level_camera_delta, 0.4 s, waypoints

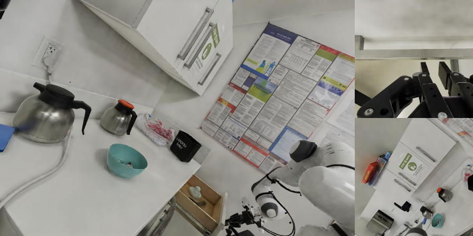R 676 508 958, -54 82 18, 36 3 93, 21. Camera 384, 8 12 99, 84 -53 0

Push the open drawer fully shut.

R444510537503502499501
